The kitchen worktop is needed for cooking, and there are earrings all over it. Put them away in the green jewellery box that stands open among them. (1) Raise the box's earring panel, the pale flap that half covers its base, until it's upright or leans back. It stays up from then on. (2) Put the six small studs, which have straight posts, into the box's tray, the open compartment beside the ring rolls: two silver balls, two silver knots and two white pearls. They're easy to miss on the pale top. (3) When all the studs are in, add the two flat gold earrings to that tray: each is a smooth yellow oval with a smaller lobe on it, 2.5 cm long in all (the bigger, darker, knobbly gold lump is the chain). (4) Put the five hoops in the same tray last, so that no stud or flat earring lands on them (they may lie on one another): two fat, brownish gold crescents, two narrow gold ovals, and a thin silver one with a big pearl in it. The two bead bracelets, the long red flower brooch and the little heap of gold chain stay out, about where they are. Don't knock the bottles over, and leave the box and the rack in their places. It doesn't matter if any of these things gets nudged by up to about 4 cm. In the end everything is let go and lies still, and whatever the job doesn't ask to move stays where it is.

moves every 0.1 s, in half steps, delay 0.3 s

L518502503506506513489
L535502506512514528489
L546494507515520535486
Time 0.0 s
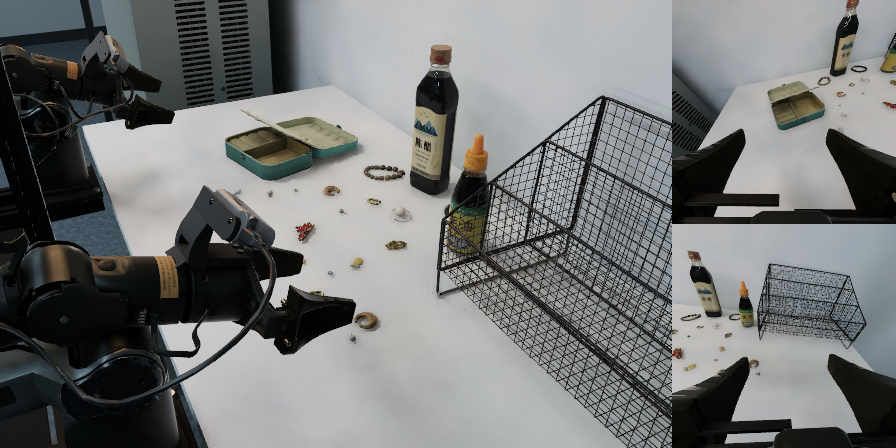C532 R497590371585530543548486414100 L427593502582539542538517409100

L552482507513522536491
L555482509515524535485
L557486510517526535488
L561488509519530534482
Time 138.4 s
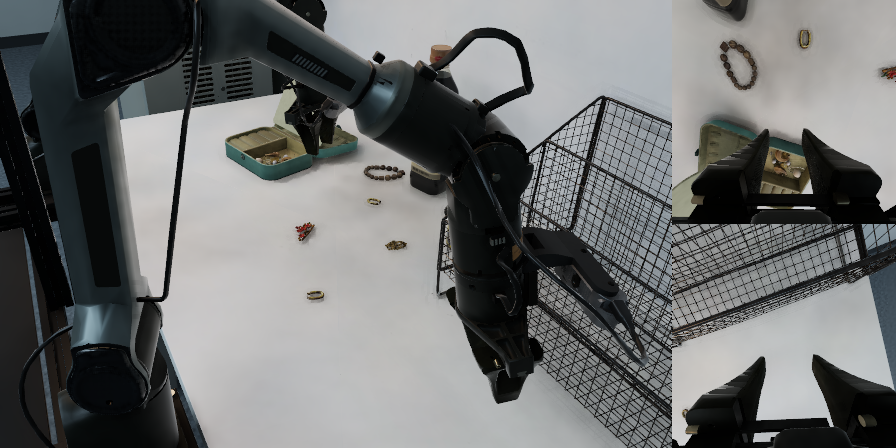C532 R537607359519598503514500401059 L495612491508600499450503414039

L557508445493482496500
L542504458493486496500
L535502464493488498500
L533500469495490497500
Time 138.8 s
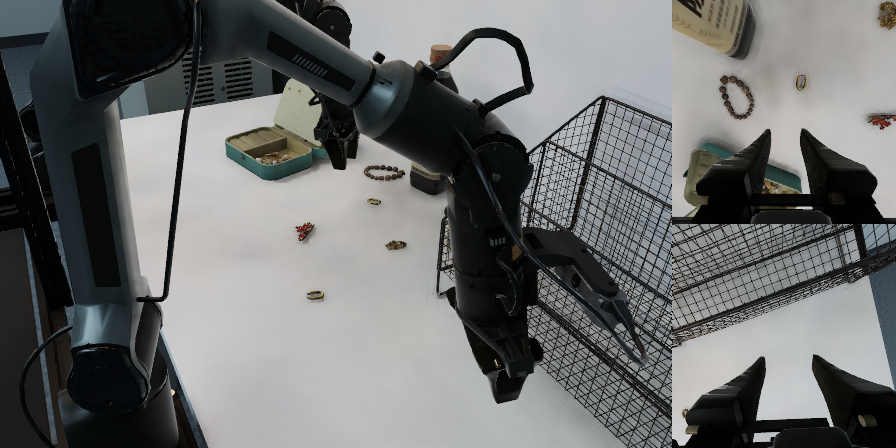C532 R537607359519598503514500401059 L505615482510599498458502409034

L531498470495490497500
L525498472495492497500
L522496477495494497500
L519496480495496497500
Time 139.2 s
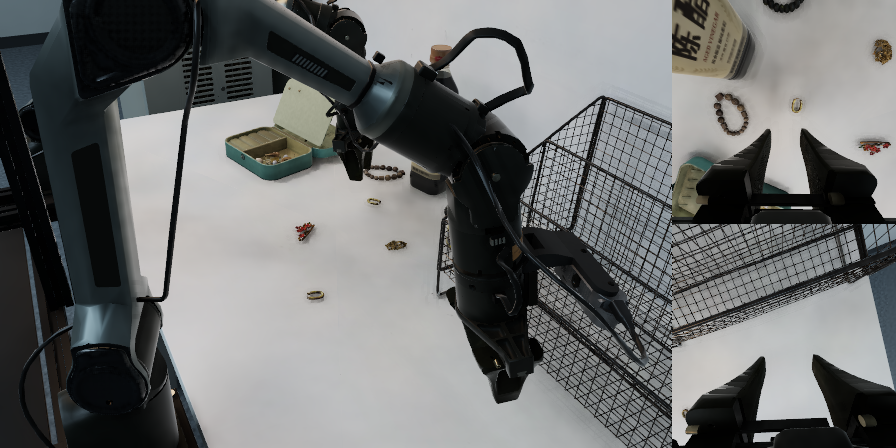C532 R537607359519598503514500401059 L510617478511599497464501407034

L517494480495496497500
L517494480495496497500
L517494480495496497500
L513494481
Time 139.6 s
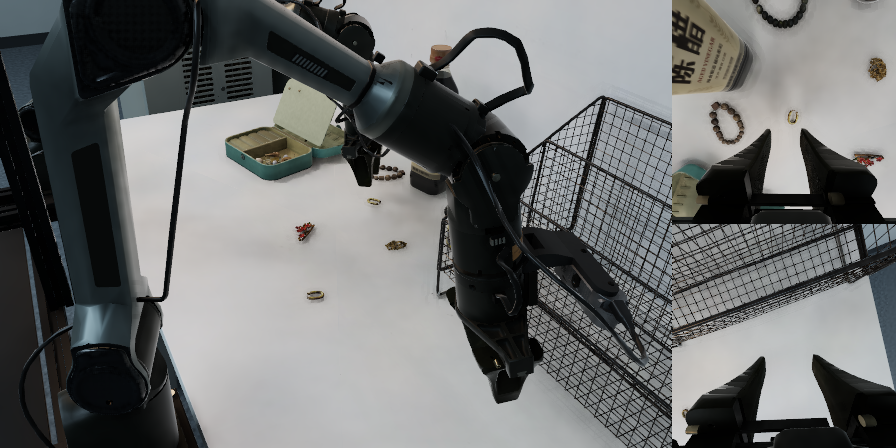C532 R537607359519598503514500401059 L513617475512599497466501406034

L511494486
L507492488
L505492490
L503492491
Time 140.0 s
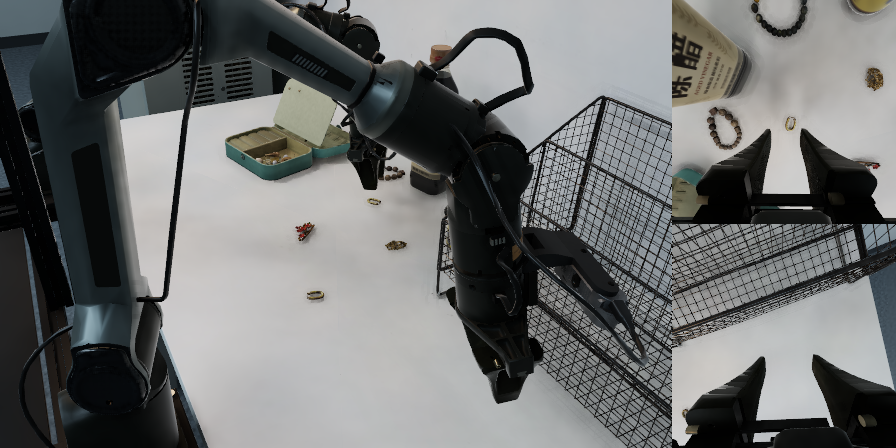C532 R537607359519598503514500401059 L515618474512599497468501405034

L503492491
L503492491
L503492491
L503492491
L503492491
L503492491
L504492493
L505492494
L503494497
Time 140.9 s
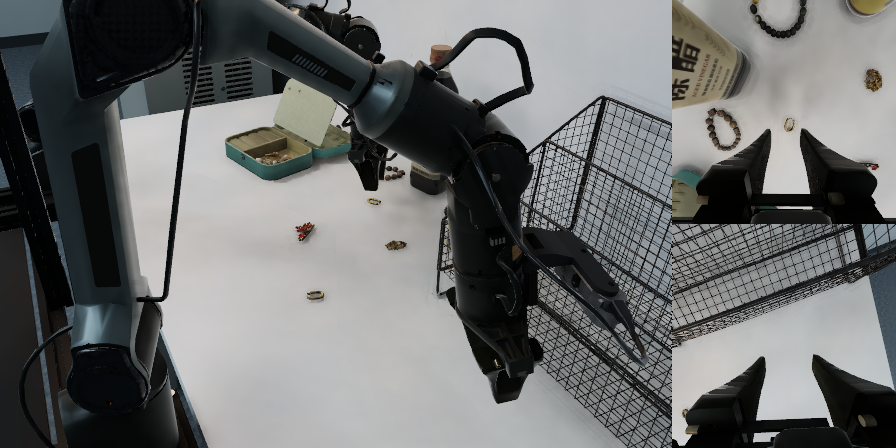C532 R537607359519598503514500401059 L515618473512599496468500405034

hold
hold
hold
L499516498501498504500
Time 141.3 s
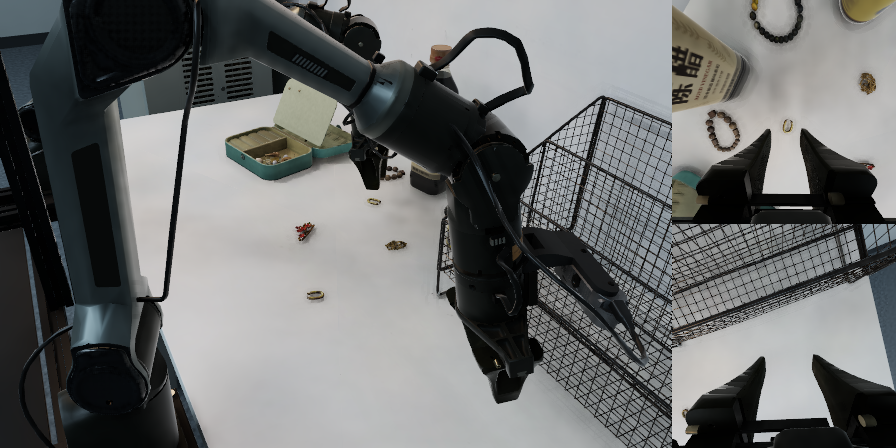C532 R537607359519598503514500401059 L515617473513599495468500405034

L498534499500498508500
L498530499500500508500
L496532501502500506500
L498528501501500504500
L500528500501500504500
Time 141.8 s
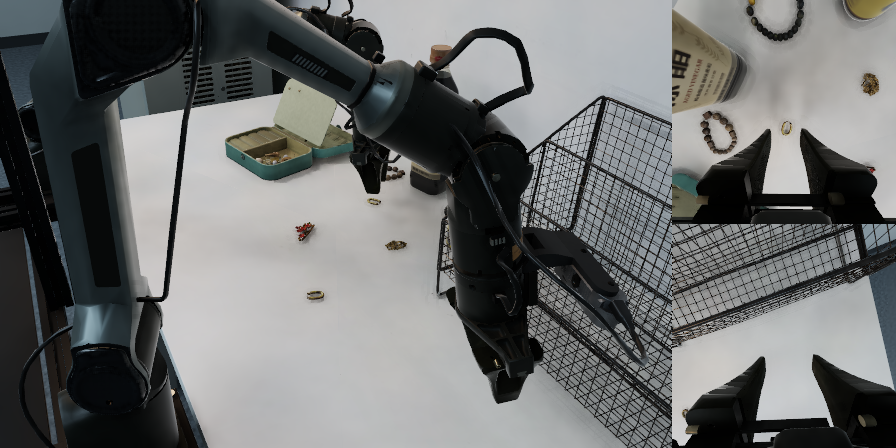C532 R537607359519598503514500401059 L515621472510599495469499405034

L499520502
L501518502
L502514501
L502516501
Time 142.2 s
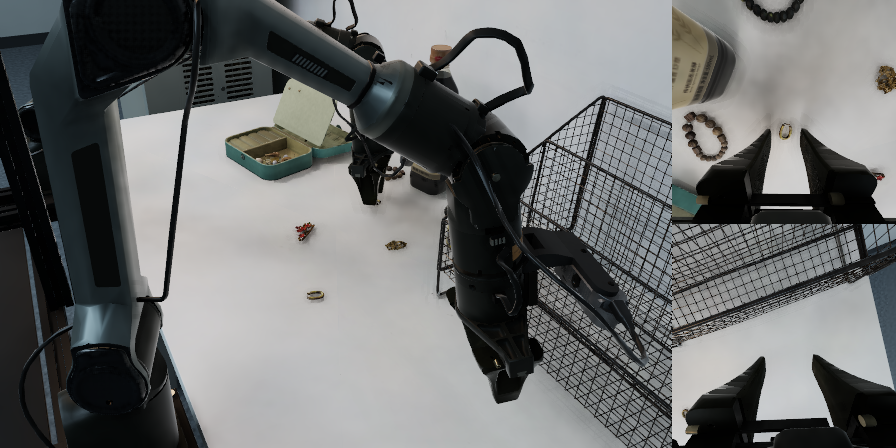C532 R537607359519598503514500401059 L514625472507600495469498405034

L502516501
L502516501501502498495
L501516502500502500495
L499514502500500500492
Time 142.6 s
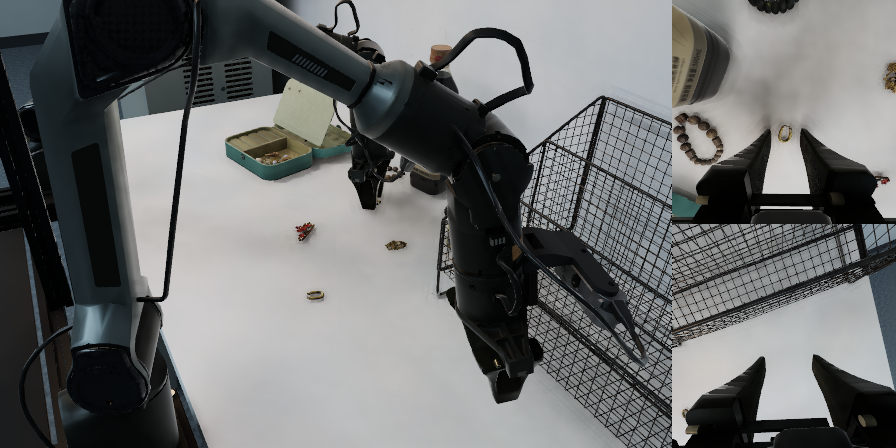C532 R537607359519598503514500401059 L514626472506600495469498405034

L499512502500502500492
L497510503501502502492
L497508503501502502492
L497508503501500502492
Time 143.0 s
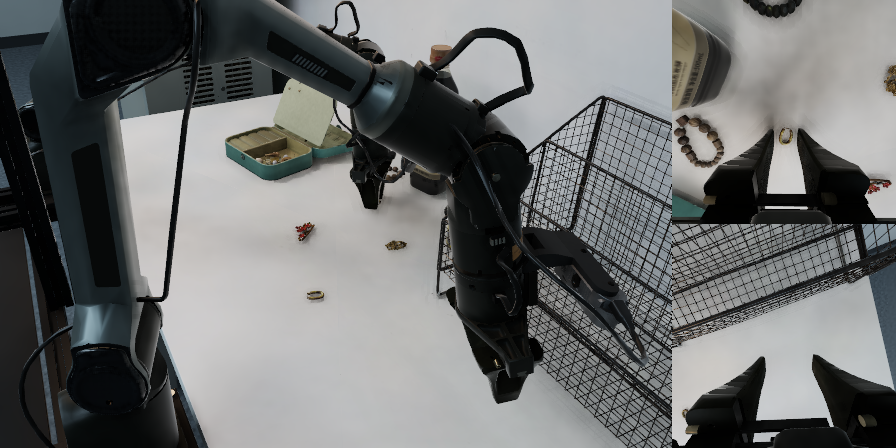C532 R537607359519598503514500401059 L515626472507600495469498405024

L497508503501500502492
L497508503501502502493
L497508503500502500495
L499508502500502500495
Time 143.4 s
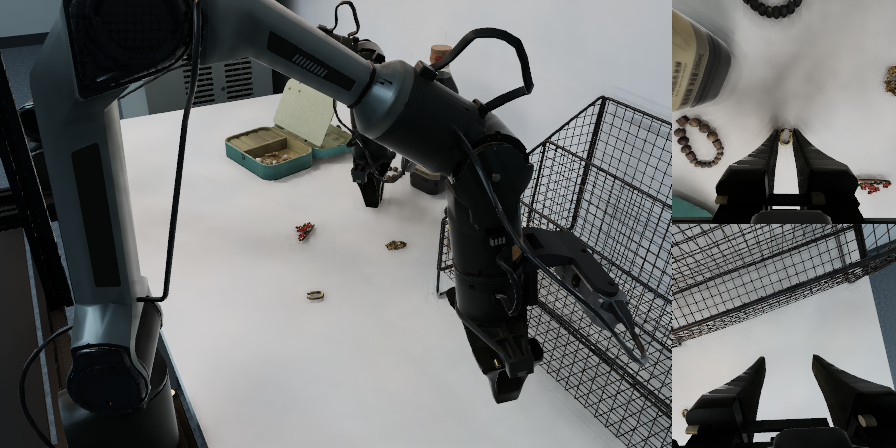C532 R537607359519598503514500401059 L515626472507600495469498405016

L497508503501500502506
L497508503
L497508503
L497508503
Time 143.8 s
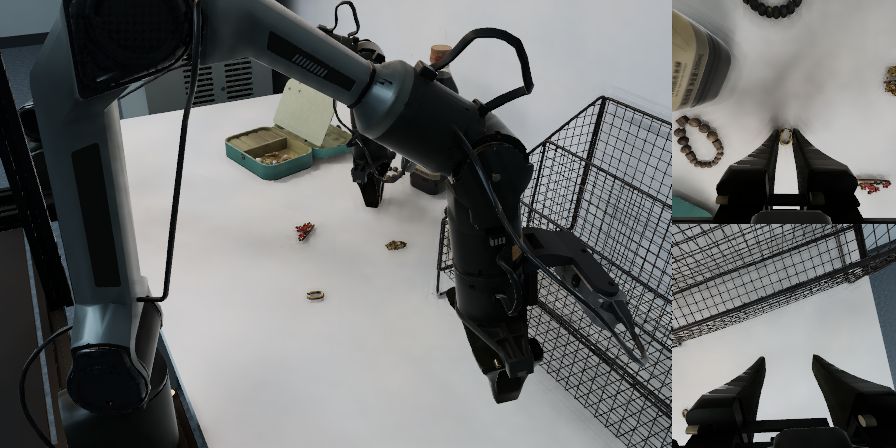C532 R537607359519598503514500401059 L515626472507600495469498405016

L499508502
L499508502
L499508502
L499508502
L497470505503516495500
L495430506505530490500
L477418520508540491500
L460422533509544495500
L441450547509542502500
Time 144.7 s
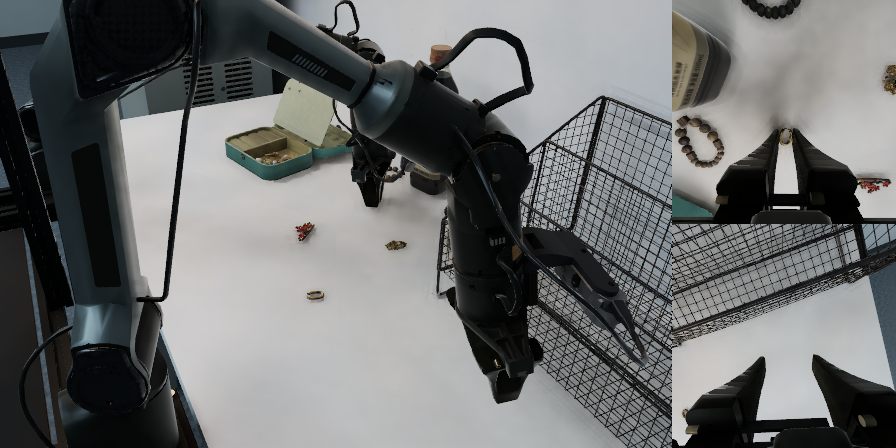C532 R537607359519598503514500401059 L515625472508600495466498406016

L432472560510540505500
L428486565509538510500
L427490564509538510500
L429492563509538508500
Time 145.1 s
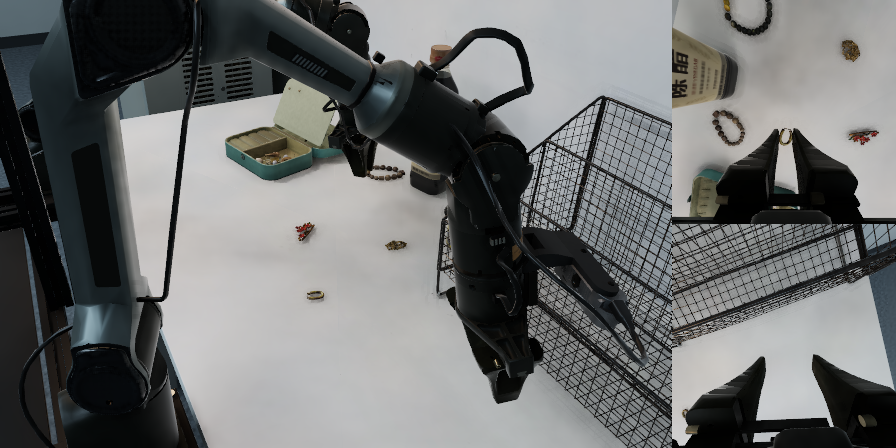C532 R537607359519598503514500401059 L508613475509599496445502416016

L429494561508536506500
L430496565507530502500
L432498564506524500500
L432500564506518498500
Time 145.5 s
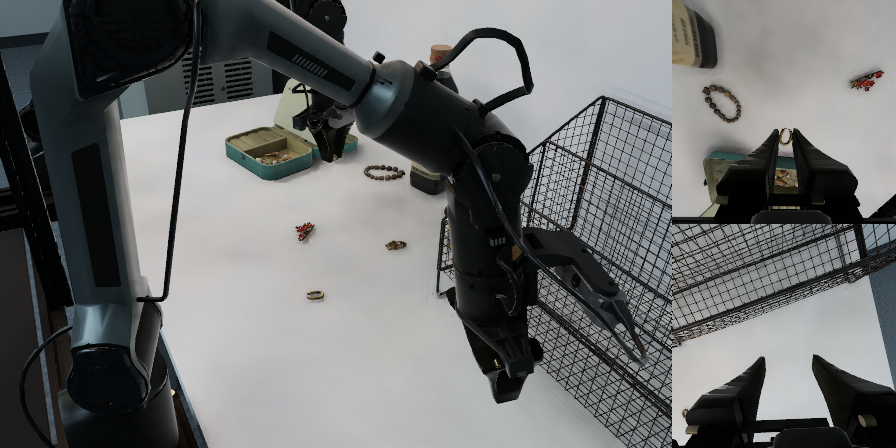C532 R537607359519598503514500401059 L494611485501600497428499431016

L433508564506506498500
L433516564505496496500
L435520561503488497500
L450536548503490497500
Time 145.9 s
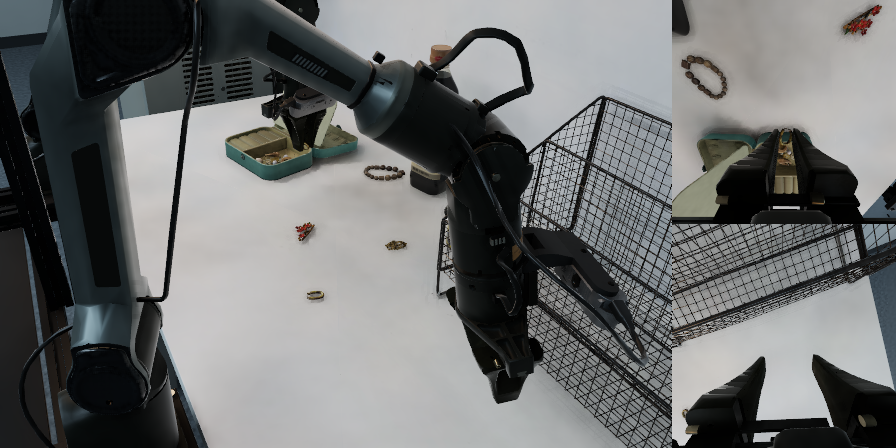C532 R537607359519598503514500401059 L483610493500600497422498438016

L463552536503494497500
L482554522
L491548513
L498532509501500498514
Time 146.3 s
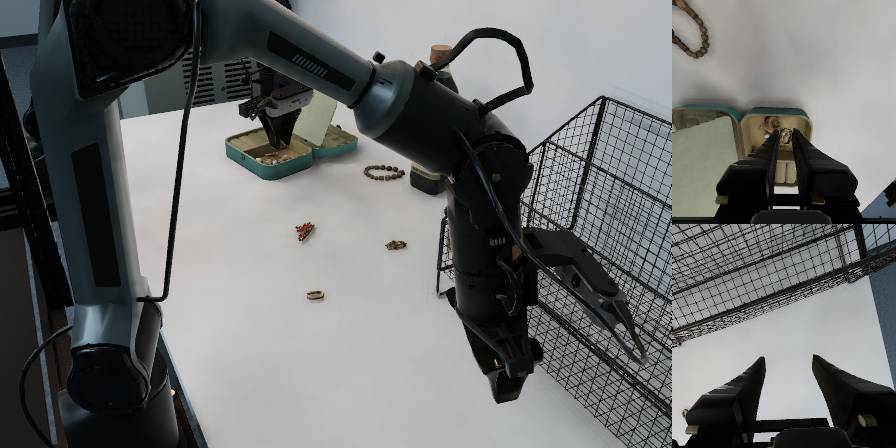C532 R537607359519598503514500401059 L473615501500600498426499432016

L496520507500500500510
L495512506
L493508506
L495508506
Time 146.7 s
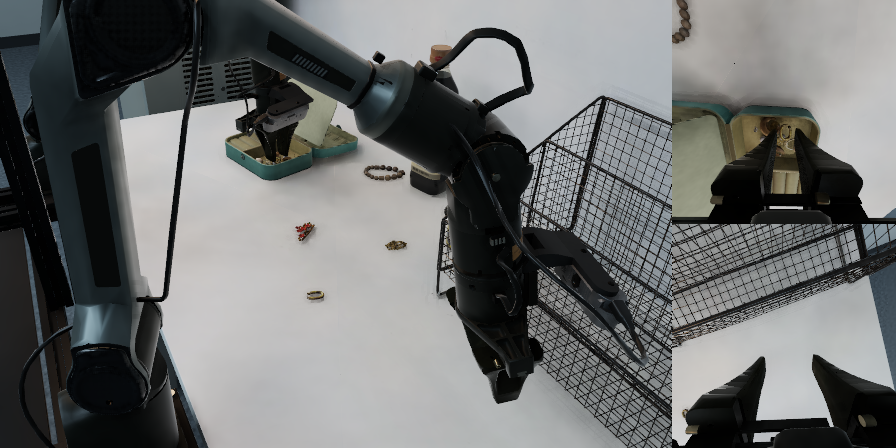C532 R537607359519598503514500401059 L473620502502600499427501432026

L495508506
L495482504500496500500
L496454501500492500500
L503442480501488498500
L506438458501484498500
L509456439501484498500
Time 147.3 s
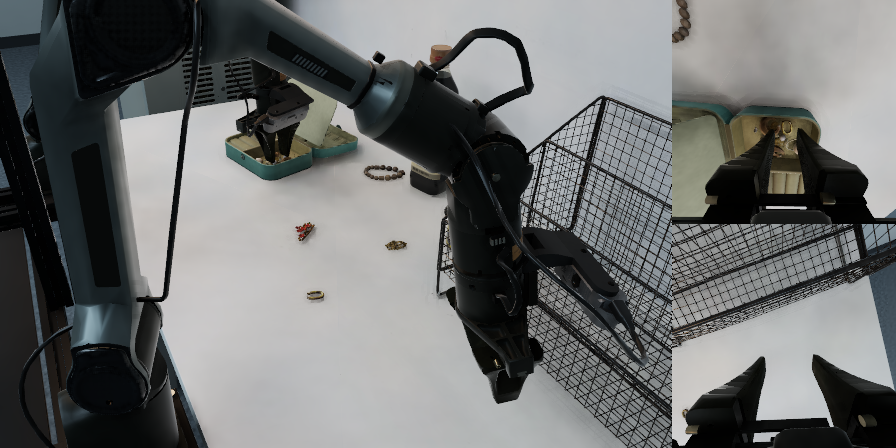C532 R537607359519598503514500401059 L473618502502600499428501431026

L512470428500486500500
L513484425499486498500
L515492425501486498500
L514496423501486498500
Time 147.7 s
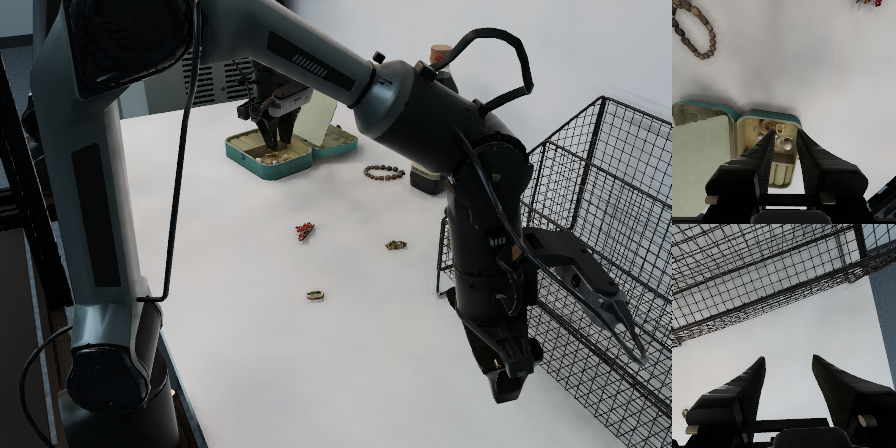C532 R537607359519598503514500401059 L475611492504600499434501424026

L518496421501486496500
L519498425501486496500
L519502425501484498500
L519506423501484498500
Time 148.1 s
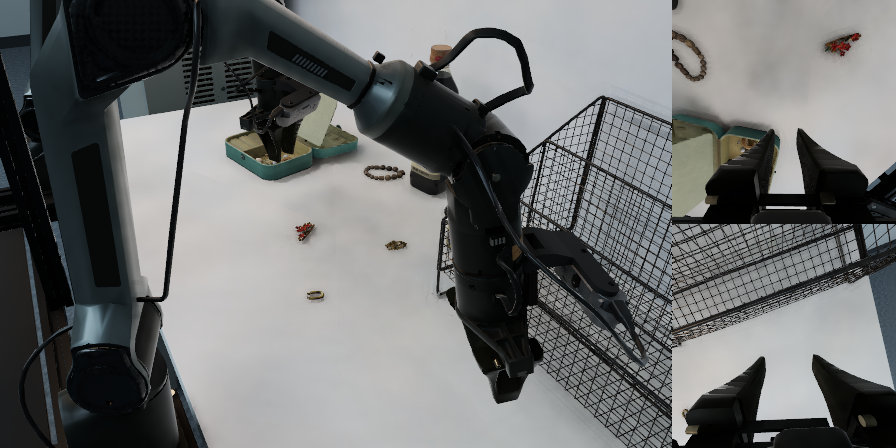C532 R537607359519598503514500401059 L477609478505600498441501420026

L519506425501484498500
L519508423499484498505
L519508423499482498505
L517508426499482498500
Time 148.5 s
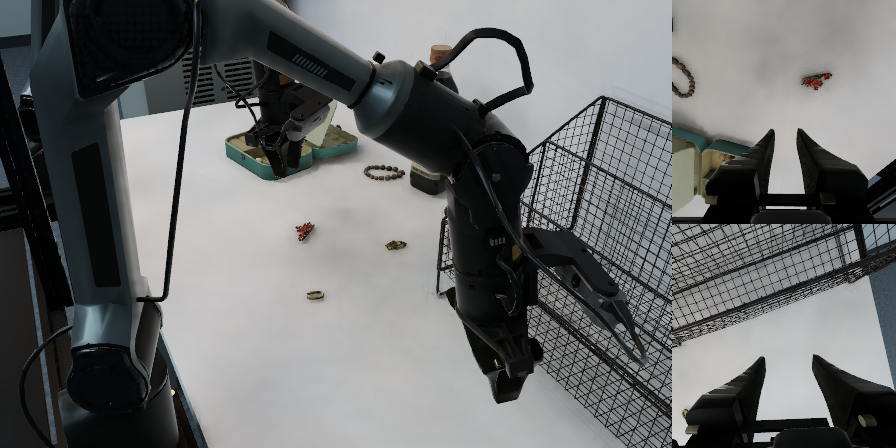C532 R537607359519598503514500401059 L480609466506600498447502415026

L517510426499480498500
L517510426499480498500
L517510426499480498500
L517512426499480498500
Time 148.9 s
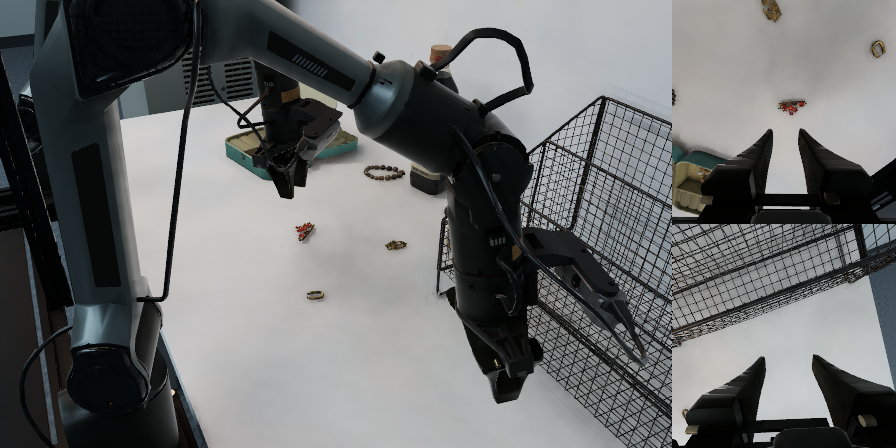C532 R537607359519598503514500401059 L484611450508600497457501410030

L517512424499478498500
L517512426499478498500
L517512426498476499500
L518512428498476499500
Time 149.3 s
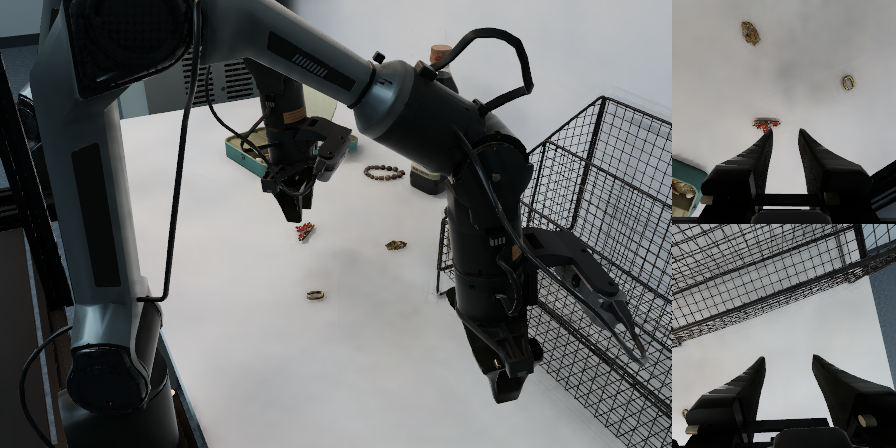C532 R537607359519598503514500401059 L487613436509600497468500405030

L518512434499478498500
L513508454501484498500
L511506466502488499500
L510506472502488499500
